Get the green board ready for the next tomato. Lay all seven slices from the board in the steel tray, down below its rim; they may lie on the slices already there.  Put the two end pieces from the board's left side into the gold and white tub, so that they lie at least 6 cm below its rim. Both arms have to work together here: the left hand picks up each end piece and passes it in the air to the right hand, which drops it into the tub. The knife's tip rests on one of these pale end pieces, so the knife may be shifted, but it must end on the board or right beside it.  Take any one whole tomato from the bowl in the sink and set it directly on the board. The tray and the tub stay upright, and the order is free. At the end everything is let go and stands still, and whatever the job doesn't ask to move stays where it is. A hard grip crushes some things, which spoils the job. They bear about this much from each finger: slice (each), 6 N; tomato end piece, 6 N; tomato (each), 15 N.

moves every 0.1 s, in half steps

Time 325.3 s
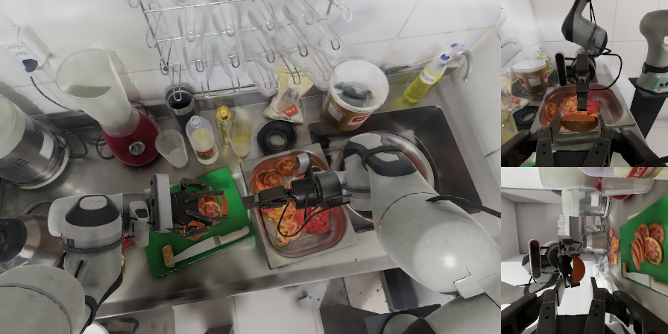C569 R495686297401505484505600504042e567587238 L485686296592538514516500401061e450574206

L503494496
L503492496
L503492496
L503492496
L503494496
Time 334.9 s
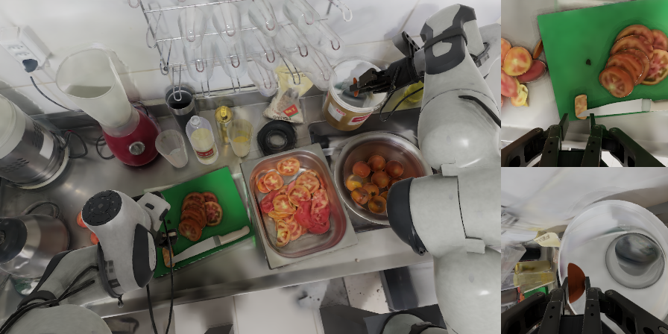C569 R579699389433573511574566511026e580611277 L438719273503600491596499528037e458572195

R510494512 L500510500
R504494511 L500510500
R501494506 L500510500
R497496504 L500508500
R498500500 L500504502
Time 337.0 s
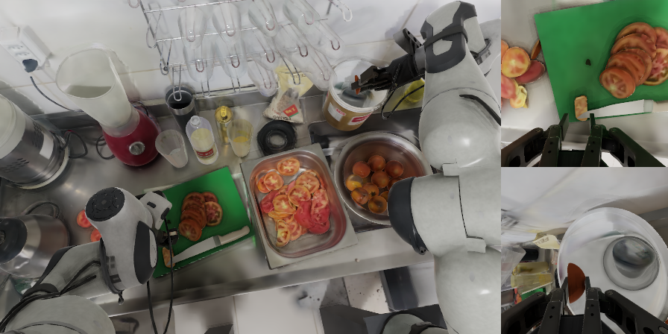C569 R580698391435575512576564512026e580611277 L438721273503599490596500527037e457572198

R500500500500500500531 L501544492
R500500500500500500530 L502568488
R500500500500500500517 L502586486
R492480486496498511505 L504598487
R484462475494496523500 L504602489
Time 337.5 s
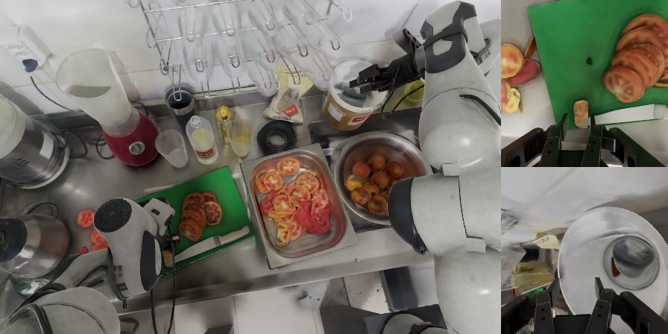C569 R579698390434574511575565512057e581611277 L438729272502600492596501527037e455573204

R475434459489494539500 L503578492
R470410452487494551500 L503554494
R469396456488496555500 L500530498
R470392462490498555500 L497516504
R475416477497500542500 L497510506
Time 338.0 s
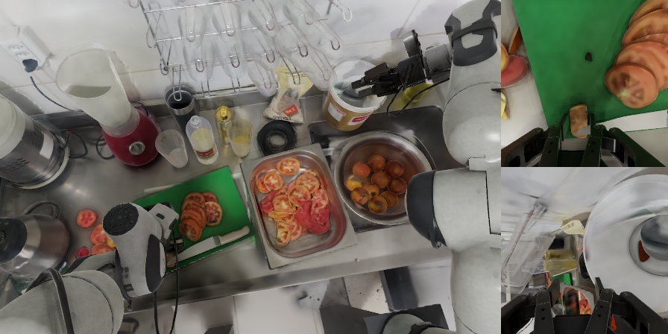C569 R575688381419558501558581508057e587608278 L439736271502600491596500527037e452575212

R482442489499502528500 L497510504
R484464497503502519500 L498510500
R484472501502502514500 L500510498
R486474502502502513500 L500508498
R489474502504504513500e513486494 L498504500
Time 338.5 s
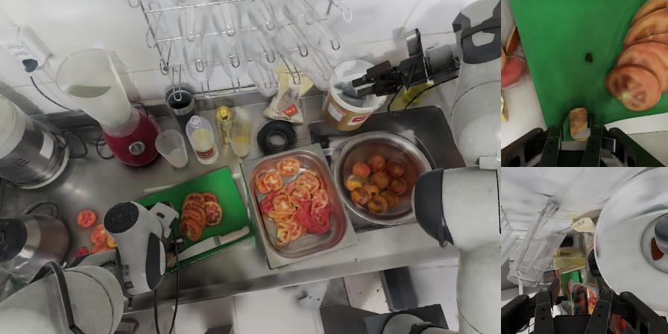C569 R573685380415553500553585508057e589607278 L439738271503599490596500527037e451576214

R495476503502504511500e513486494
R500482502503504509500
R502488502
R502496500
hold
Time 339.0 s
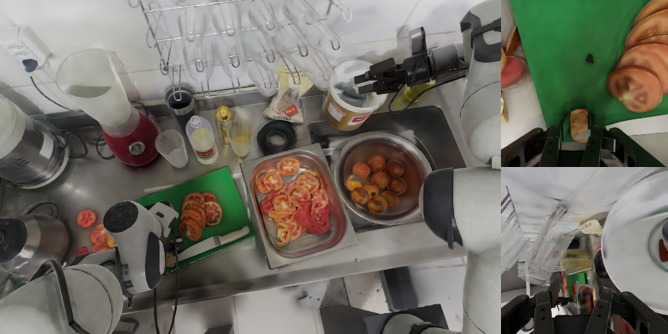C569 R573681380413548502548587507057e591605277 L438738271503599490596500527037e451576214

R498506502
R498508502
R500506502
R502506502
R502504502
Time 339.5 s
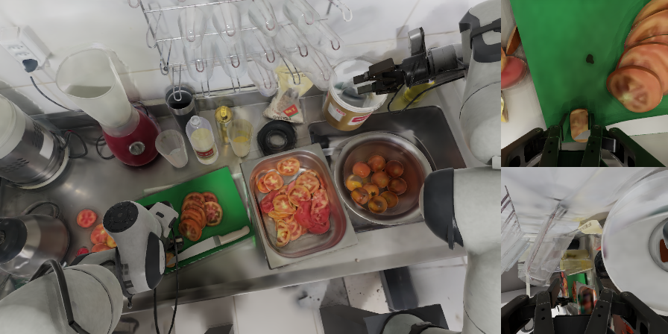C569 R573681380413548502548587507057e591605277 L438738271503599490596500527037e451576214

R502504500
hold
hold
hold
hold
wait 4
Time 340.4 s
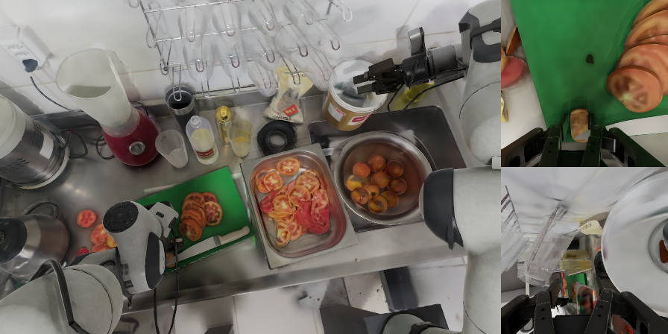C569 R573682380413549502549587508057e591605277 L438738271503599490596500527037e451576214

L502498498500500500490
L502498498500500500490
L502498498500500500491
hold
hold
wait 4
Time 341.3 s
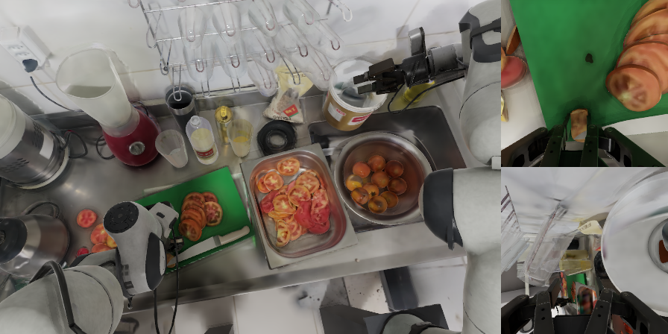C569 R573682380413549503549587508057e590605277 L438738271503599490596500527027e451576214

hold
L487498496
L473498491
L462498487
L454498486
R486498477500498502500 L452490486
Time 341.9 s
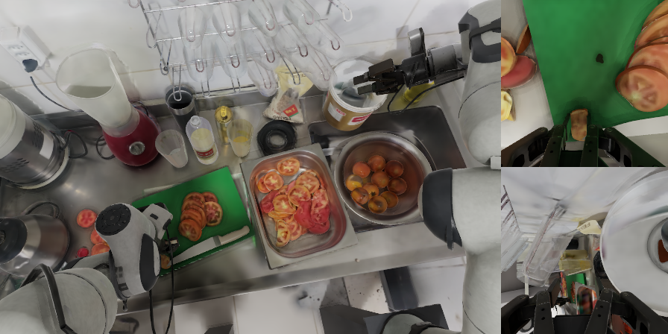C569 R573682380413549502549587508057e590605276 L434737270503599490596500528027e451575213

R469498454497496506500 L452484486
R444496413496496511500 L466458488
R424490377495494519500 L478436488
R409480348494496523500 L491416492
R401470333493496527500e510394394 L500402498
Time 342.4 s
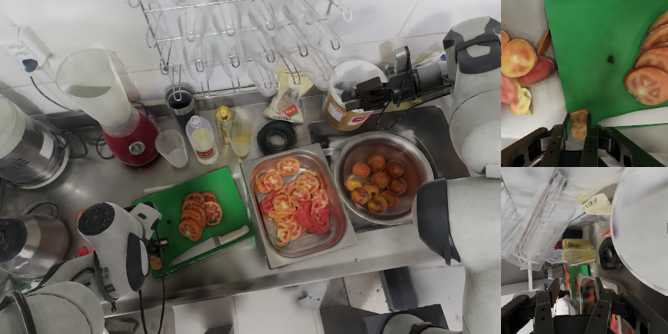C569 R563686366410545497544589507057e585600271 L429730269503599490596500528027e452573205

R400466326495498530500e525390389 L519402505505502485500
R400464326495498530500 L540404513509502469500
R398462326495498530500 L572410529517502446500
R396464326495496530500 L592412542522504433500
R396466328495496530500 L606414557525504425500
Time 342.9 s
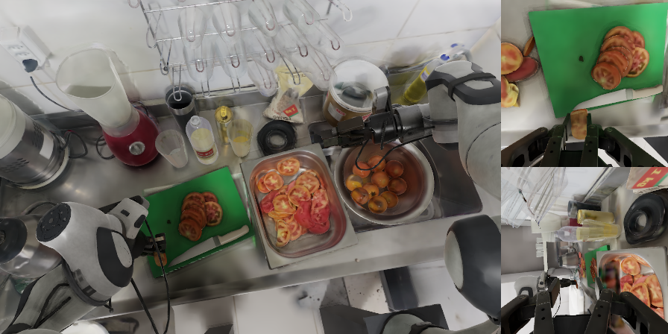C569 R545685337405531493530595505057e586587256 L440713272527596498593475526027e456571189

R395466332495496528500 L610414566528504422500
R390468341495498528500 L612418570526504421500
R382466352495500530500 L609420574526502421500
R371470366495500530500 L599430572524502421500
R363476377495500530500 L587442572520502420500
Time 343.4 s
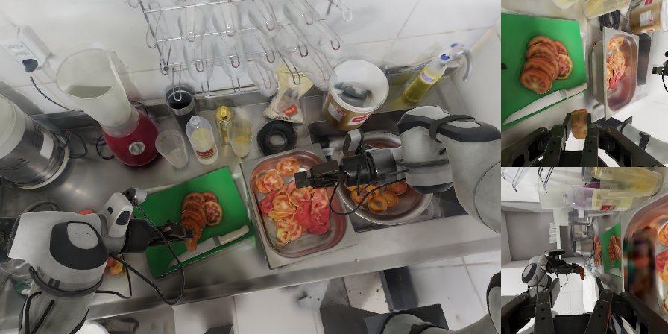C569 R525685309402516487516599502057e589580245 L462696279571570511568429515027e453572188

R358484392497498528500 L579456573518502420500
R354488404498498526500e477502490 L572466577516502420500
R371490423496498522500e474506496 L571474581516502420500
R390492442497498518500 L571480583516500420500
R435494475498502512500 L563488580515500427500
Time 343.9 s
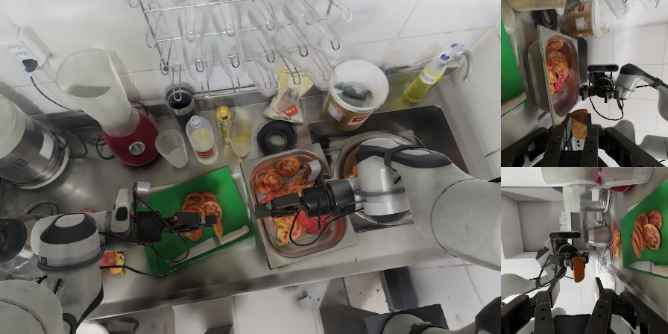C569 R502685291402504483504600500057e584581242 L479685286595529515528404505027e448573205

R468494497499504508500 L556494575513500435500
R486490510499504506500 L534506563508498457500
R492486513499504506500 L513512551504498474500
R492484513499504506500 L499514540504496489500
R490484512499504506500 L492508535503494492500
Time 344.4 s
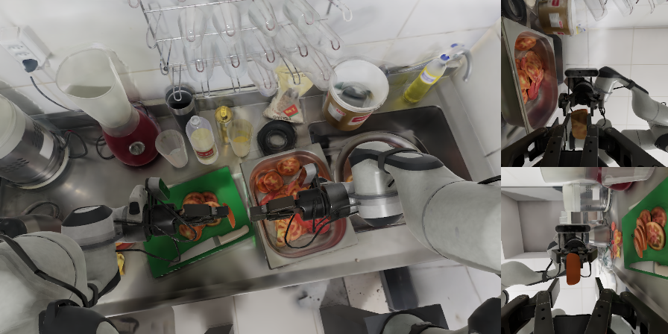C569 R499686290401503483503600500057e582582243 L487683291599502513502400501027e445580224

R490486508499502506500 L490504533503494494500
R491490505 L491506531503494494500
R494494501 L492510525503496496500
L493512517
L496512510
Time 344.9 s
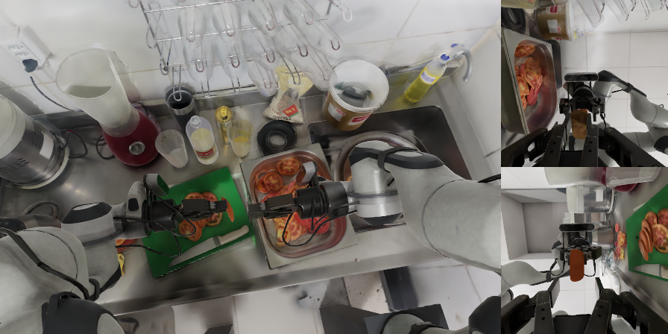C569 R498684291401500484500600500057e582582243 L486683295599501515501400500027e445581226

L497508504
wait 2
L500494498
L502494498
L503494496
L503494496
L501494496
L501494496
L501494496
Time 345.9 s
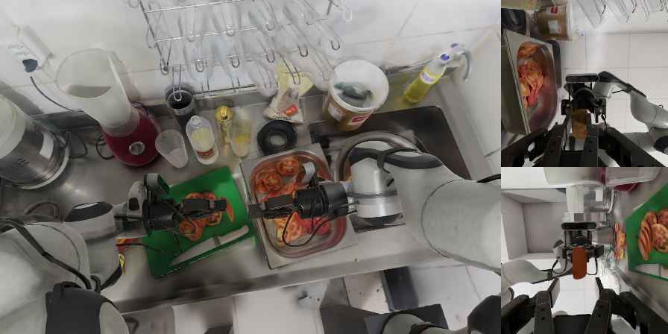C569 R498684291401500484500600499057e582582243 L485684296599500515500400499027e444583228

L501494496
L501496496
L501500496
L501502494
L501504494
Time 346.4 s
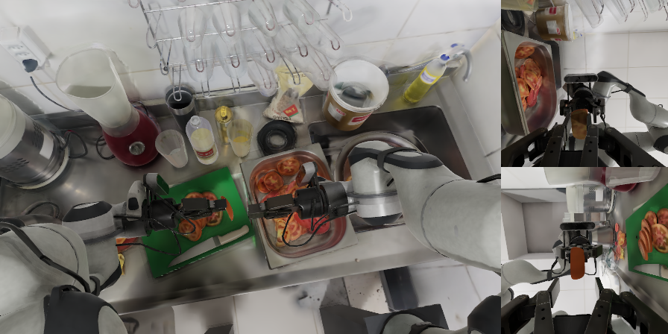C569 R498684291401500484500600499057e582582243 L486683296599500515500400499027e444582227

L501504496
hold
hold
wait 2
R482500497
R465500494
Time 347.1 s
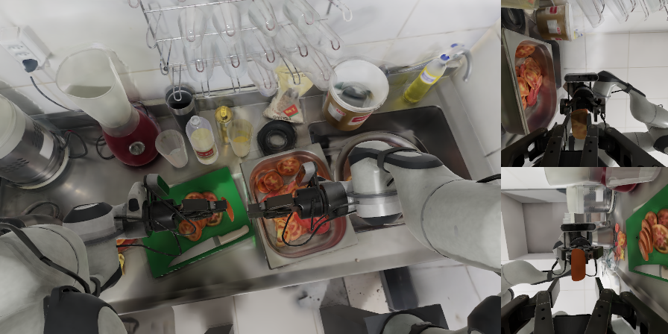C569 R497684291401499484499600499057e582582243 L486684295599500516500400499027e444582227

R447500489
R436504485
R432508484
R431510486
R453510492
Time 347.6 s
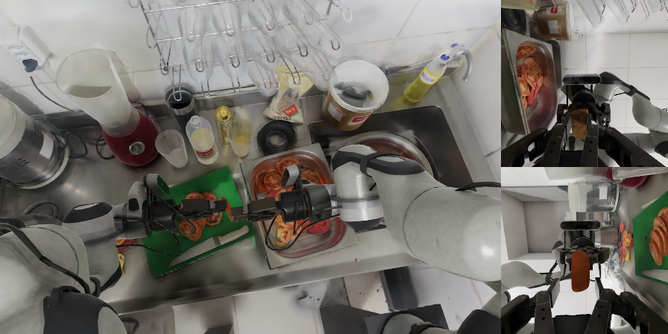C569 R487683288401498484498600500057e578583242 L486684295599500516500400500027e444582227

R472510497
R487508502
R495506505
R497504504
R497504504
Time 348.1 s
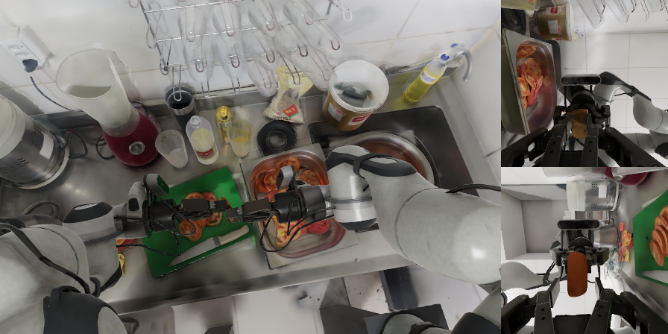C569 R485684288401499484499600500057e577583242 L486684295599500516500400500027e444582227

hold
hold
R498498498
R499496496
R499496496
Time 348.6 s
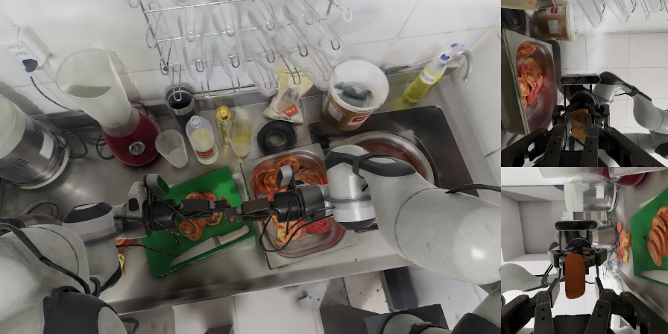C569 R484684289401500484500600499057e577583242 L486684295599500516500400500027e444582227

R500496498
R500496498
R502496498
R502496498
R502496498
R502496498
R502496498
R502496498
R502496498
R502496498
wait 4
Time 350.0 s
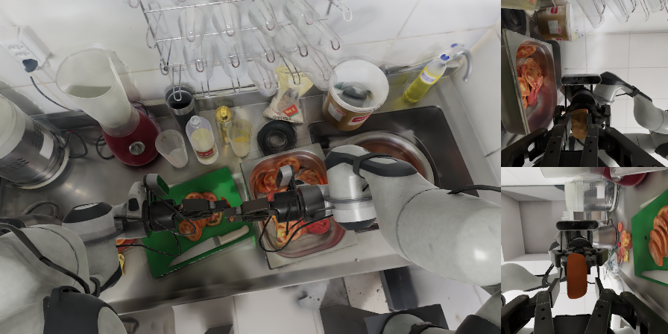C569 R484684288401500484500600500057e577583242 L486684295599500516500400500027e444582227

hold
hold
R500500500502500500471
R500500500502500500471
R500500502502500500472
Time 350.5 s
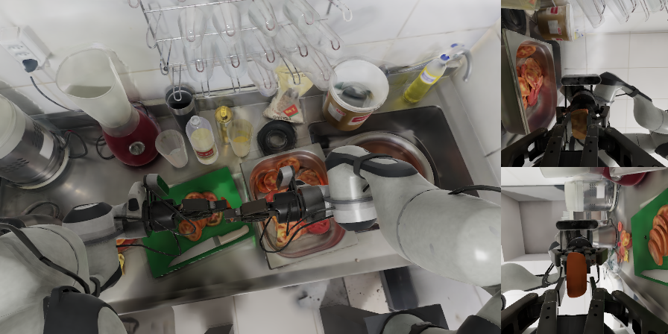C569 R484684288401500484500600499034e577583241 L486684295599500516500400500027e444582227

R500500502502500500488
hold
hold
hold
hold
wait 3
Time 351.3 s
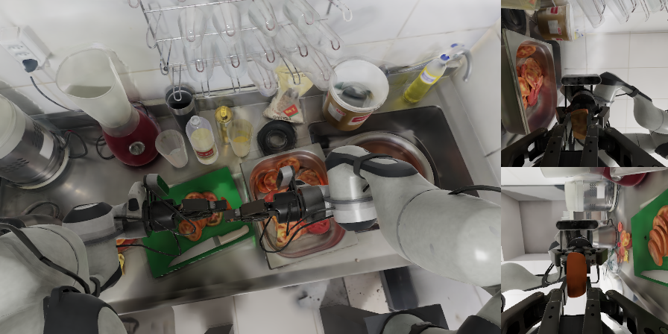C569 R484684288401500484500600500028e577583241 L486684295599500516500400500027e444582227

L500500500500500500510
L500500500500500500510
L500500500500500500509
hold
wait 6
R529498509498502498500
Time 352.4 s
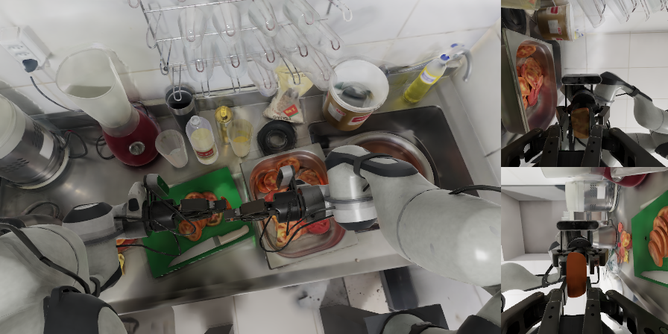C569 R484684288401500484500600500028e577583241 L486684295599500516500400500037e444582227

R558494518499502496500
R604488534499504492500 L472496495
R643482543500502490500 L447492491
R664476561500504488500 L409484476498498514540
R668472574498506487500 L378472467497496528540
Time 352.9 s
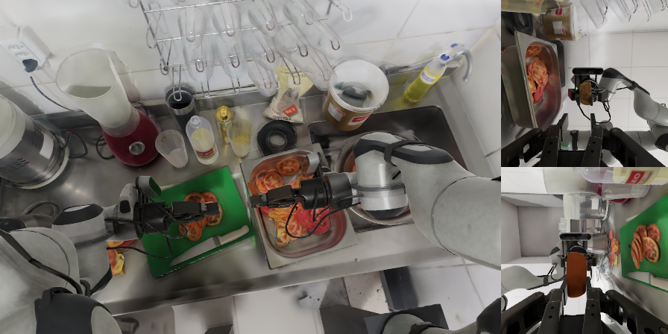C569 R500684297401506487505600503028e584581242 L481685294599503515503400500038e444582226

R655474590499504484500 L362462454496492546540
R639482599499504480500 L359454449496488560537
R622492615500502478500 L364448442496486570525
R610500627500500474500 L373448435496486572513
R605510634501498472500 L378452432496486572500
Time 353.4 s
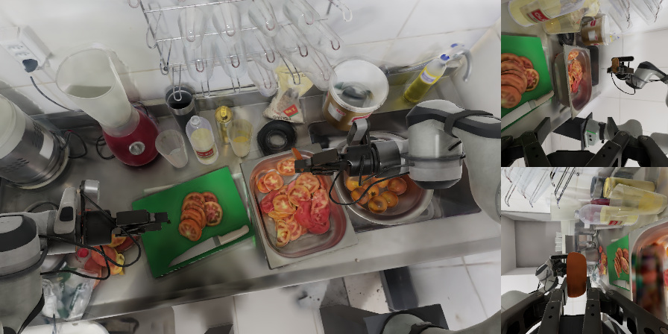C569 R529677321401516495516599505028e595579244 L450679284588544518544410506088e446573198

R604524640499498469500e488536571 L376458432496486570500
R605536642499498469500e479548586 L372464433498488571500
R607544644497496469500 L367468436500488571500
R607546644497496469500 L365468438501490573500
R603546642495494469500 L362468440501492573500
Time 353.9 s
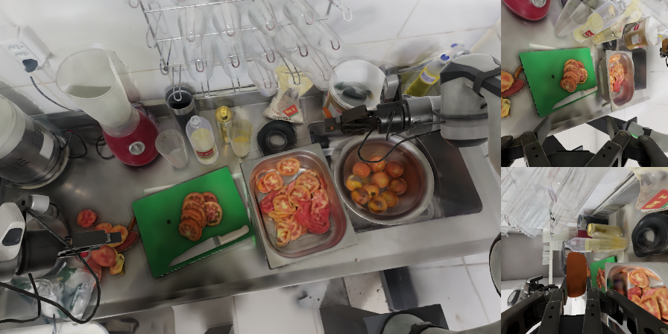C569 R550676349405530502531595509028e595584254 L422671272557579522579440511088e457573171

R603546642495494469500 L360468441501492573500
R606546640493494468500 L358468441501494573500
R606558636493496468500e509596611 L360470441502494571500
R607572630493496468500e519604611 L362470442502494569500
R596594612498498455500 L385476450500494559500
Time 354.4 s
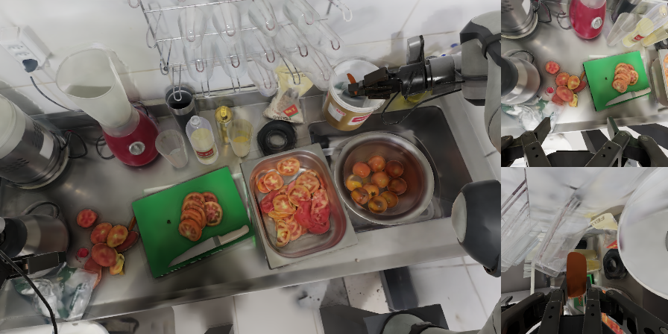C569 R567677374410544507544589510028e594594268 L396665262518595525597478514088e467577160

R583610594502500440500 L406480455499496551500
R564620574503502434500 L446492470498498532500
R549616559505504434500 L475500481497500518500
R531590534500500453500 L493506491496500510500
R522566512495498469500 L499506494495500505500
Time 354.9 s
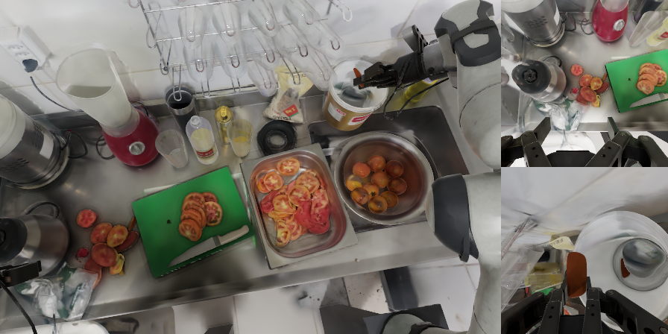C569 R579691389429569515571569514028e590601273 L384662258498596527599498516088e473579157

R520548499493498483500 L499506494495500503500
R523540496492498488500 L499506492
R523536494492500490500 L499506492
R519536493492498490500 L499504494
R513532494491498492500
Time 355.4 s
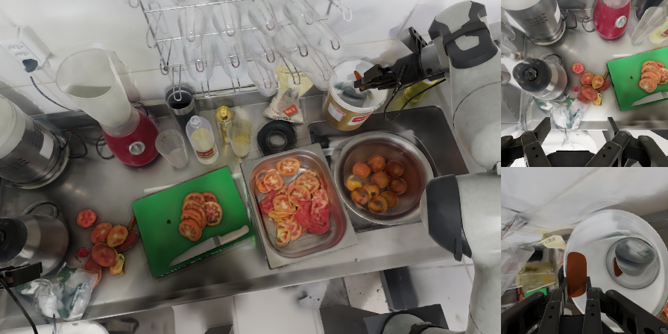C569 R580695389433573515574566513028e589602274 L384663257496597526599500516088e474579158

R506524499493498495500
R502512500
hold
R500494498
R501490496
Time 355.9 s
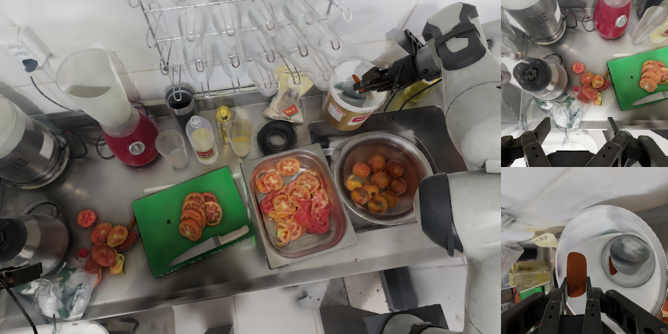C569 R581698390435575512576564512028e588605276 L384663257496597525599500516088e474579158

R501492496
R499494496
R496496497
R496496497
R496496497
R496496497
R496496497
R496496497
R496496497
R496496497
R496496497
R496498497
R496498497
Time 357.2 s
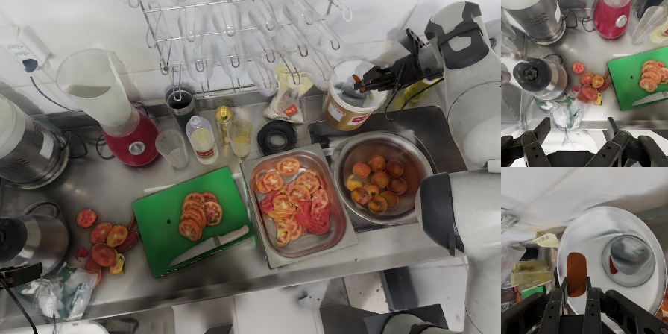C569 R581697390435575512576564512028e589605276 L384663257496597525599500516088e474579158

R496500497
R499502496
R499502496
hold
hold
hold
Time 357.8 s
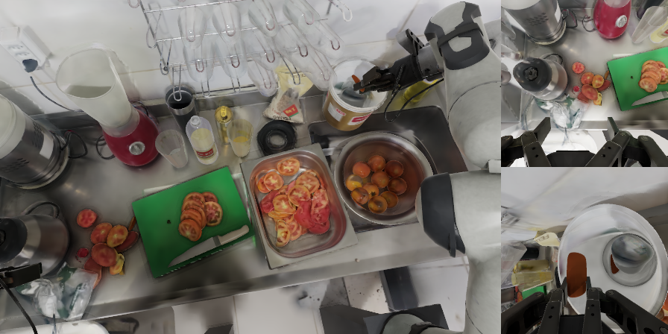C569 R581698389435575511576564512028e589604275 L384663257496597526599500516088e474579158

hold
hold
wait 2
R502502502502500500529
R502502502502500500529
R502502502502500500528
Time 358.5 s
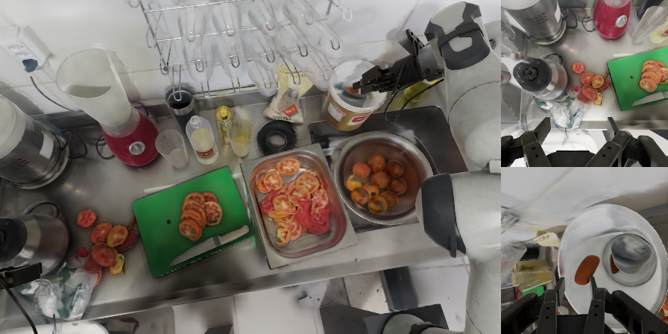C569 R581698389435575512576564512047e589604275 L384663257496597526599500516088e474579158

R502500502502500500515
hold
hold
hold
hold
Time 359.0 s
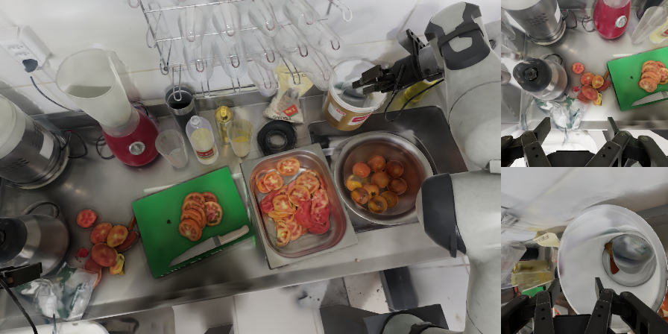C569 R581698389435575512576564512057e589604275 L384663257496597526599500516088e474579158

hold
hold
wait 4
R486476487495498515500
R474454475491496531500
R455430454485494550500
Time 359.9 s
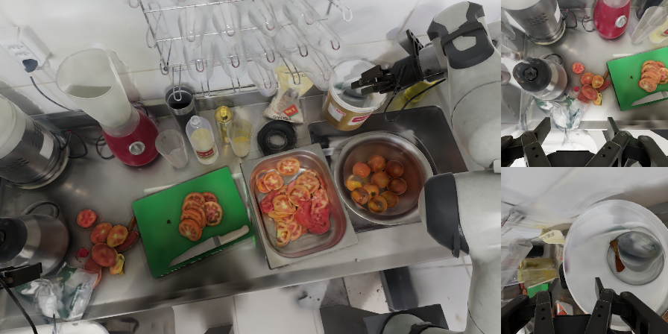C569 R579695387430570509571569512057e590603274 L384662257496597526599500516088e474579158

R445416442481492564500
R430424423485502538532
R416438408491510507532
R389460389494520479531
R369476368495524461519e482360312
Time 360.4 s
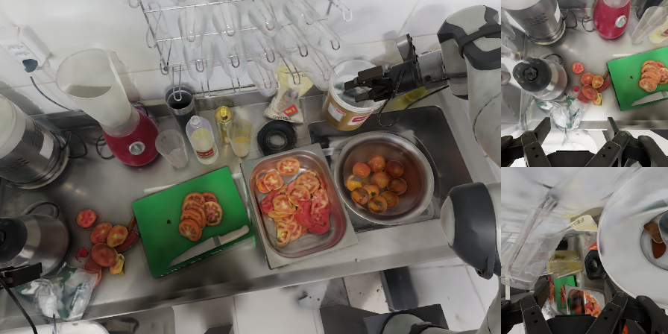C569 R565686375422563508563577506085e592593265 L384662257496597526599500516088e474579158

R366490349494524452506e512368301
R373496342494524450500
R387498344496526453500
R395498354498526455500
R401500371499526457500
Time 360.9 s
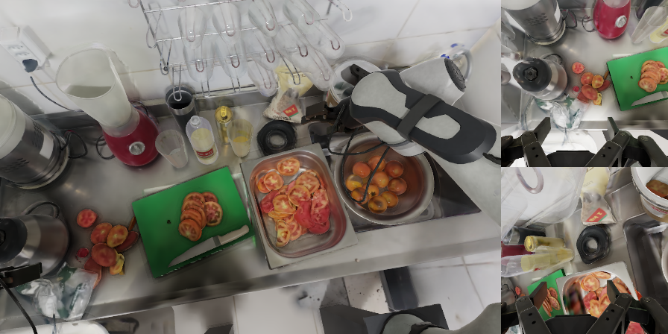C569 R542687351449584515585553495088e594576237 L384662257496597526599500516088e474579158

R430496413501520472500
R437498428500518474500
R466500460500516478500
R449508455499520471500
R458504470499516480500
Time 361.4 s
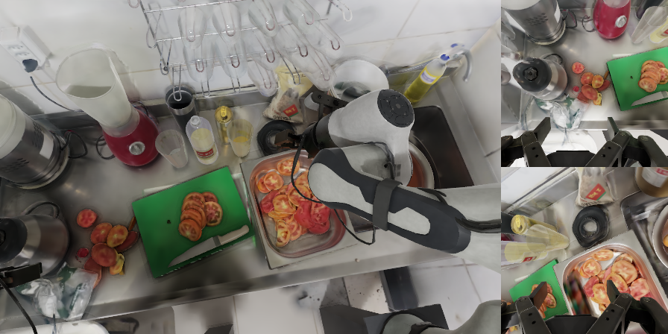C569 R526689332470594519594533487088e599573229 L384662257496597526599500516088e474579158

R431512454499518473500
R412524444497514473500
R392538435491512472500
R375552438489510472500
R370566455487510469500
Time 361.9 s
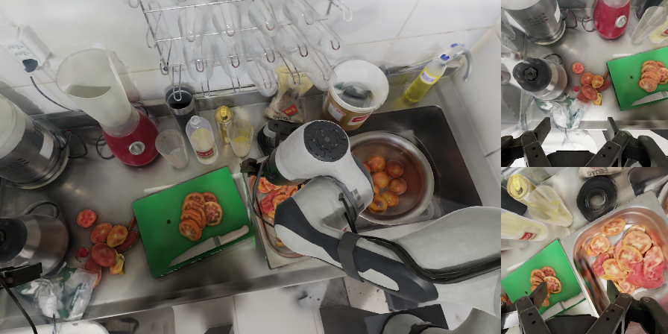C569 R507693314482597514596520483088e592575228 L384662257496597526599500516088e474579158

R365578469489510468500
R362586476489508468500
R356588473489508470500
R351588468487510471500e336596534
R348588465487510471500e342608535
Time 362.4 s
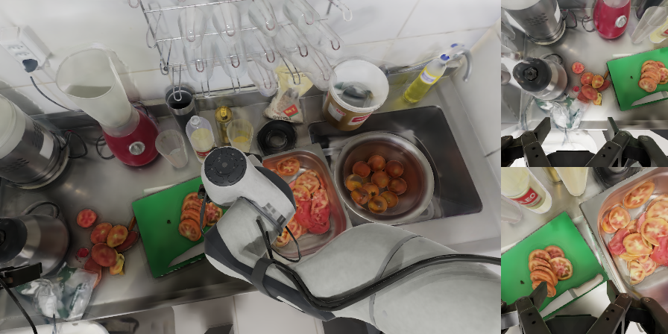C569 R483705300498600507599503483088e569584230 L384662257496597526599500516088e474579158

R346586463486510473500
R350586466486510473500
R353588468486510475500
R370580475488510478500
R389572483489510480500
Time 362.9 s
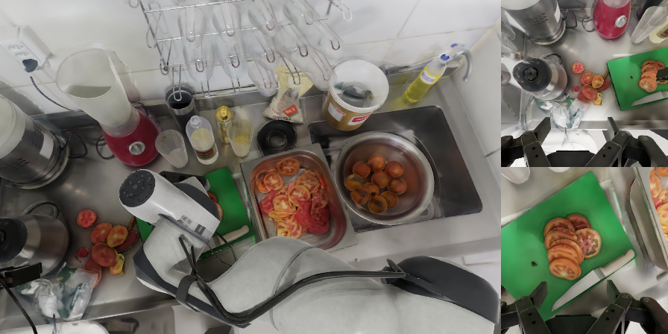C569 R458716288512599500598488483088e548601233 L384662257496597526599500516088e474579158

R425556499492510486500
R456538511495510491500
R479526519497510495500
R493516517497512495500
R498512514497512495500
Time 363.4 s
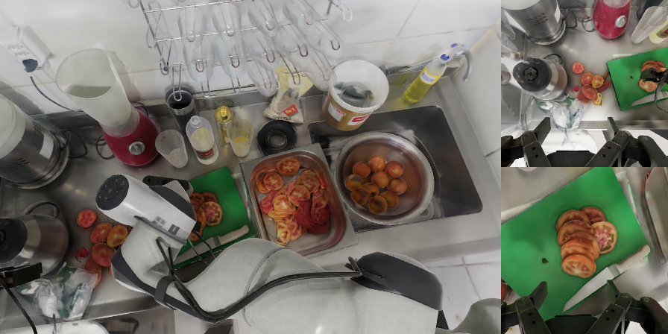C569 R451720288516599498597484483088e541611235 L384662257496597526599500516088e474579158

R498514510497510495500
R494516509498508498500
R490512508
R491506505
R493498503
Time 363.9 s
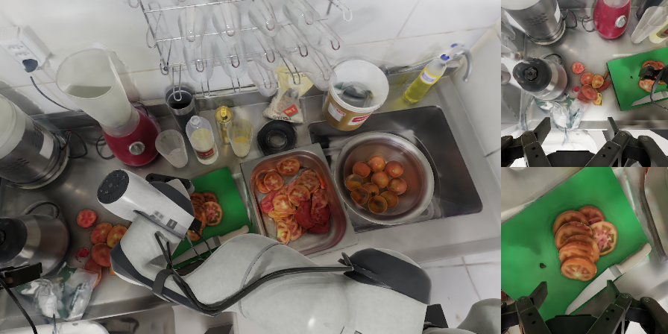C569 R451723289517598496596482479088e540615236 L384662257496597526599500516088e474579158

R496494499
R500492500
R502494500
R504496499
R506498499
R506498499
R506498499
R506498499
R506498499
R506498499
R506498499
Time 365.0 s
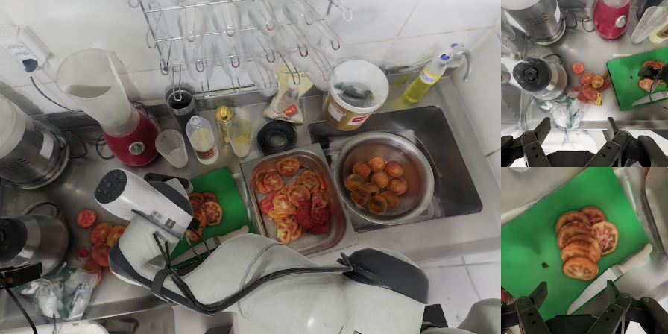C569 R450722289517598497596483479088e540615236 L384662257496597526599500516088e474579158

R504498499
R502496498
R501496496
R500496498
hold
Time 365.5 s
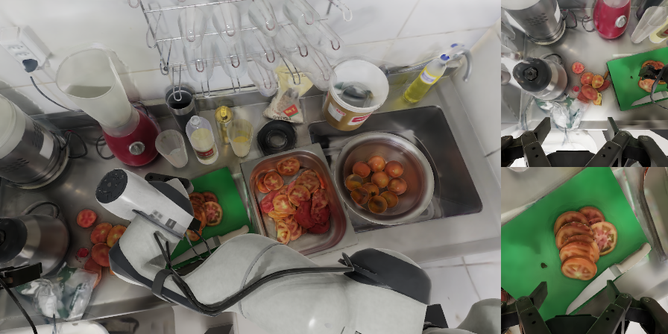C569 R451722289517598496596483479088e540614236 L384662257496597526599500516088e474579158

hold
hold
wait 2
R502526502
R506552503
R508574503
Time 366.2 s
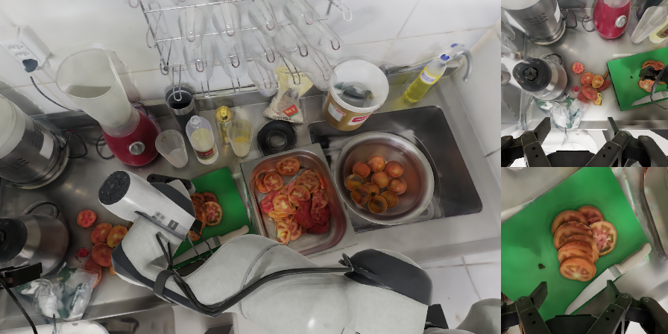C569 R452724289517598497596482478088e540614236 L384663257496597525599500516088e474579158

R508588503
R506592503
R502590502
R496566501
R490540500
